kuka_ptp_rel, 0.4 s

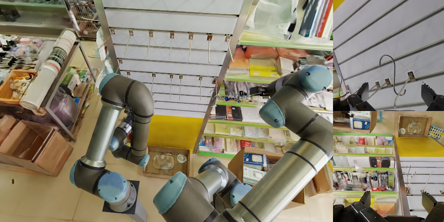R joints 45 -127 110 -96 -70 -40, 378 -330 1587, 50 0 -86, -1 100 0, 87. L joints 71 -34 146 -285 -96 23, 489 224 1260, 90 -40 -14, 43 83 36, 87. Camera -165 45 2235, 55 3 -84, 8 -100 1

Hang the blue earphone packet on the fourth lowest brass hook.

R: GRIP(83.6)
L: PTP_REL {A1 0.03, A2 -0.04, A3 0.14, A4 -0.03, A5 -0.02, A6 0.03}
L: GRIP(87.6)
